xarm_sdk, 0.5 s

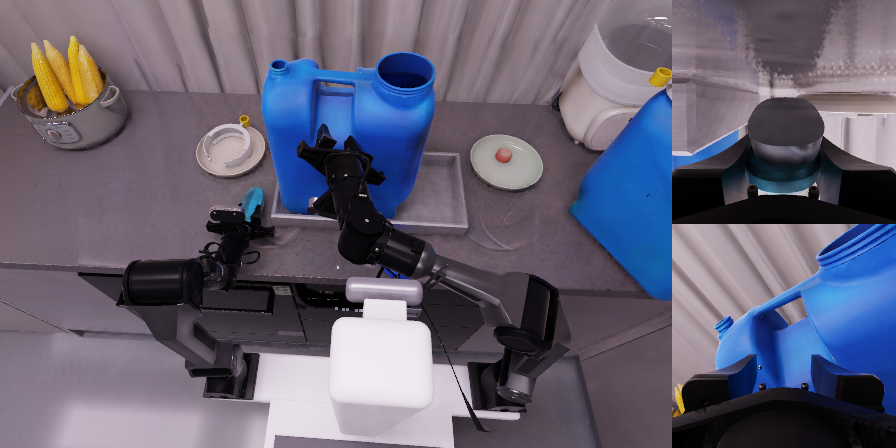R 330 68 355, 97 20 -13, 10 -83 -56, 51. L 371 294 50, 96 -7 -28, 7 100 -2, 40. Camera -155 43 857, 52 3 -85, 4 -100 -1
right.set_servo_cartesian([329.7, 68.0, 355.5, -103.5, -55.1, -66.9])
right.set_gripper_position(506)
left.set_servo_cartesian([370.6, 293.7, 49.9, -176.8, 73.7, 179.3])
left.set_gripper_position(393)

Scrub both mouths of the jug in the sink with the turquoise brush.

right.set_servo_cartesian([307.4, 0.7, 335.1, -110.4, -14.3, -63.0])
right.set_gripper_position(534)
left.set_servo_cartesian([370.6, 294.8, 29.9, -180.7, 74.9, 175.5])
left.set_gripper_position(0)
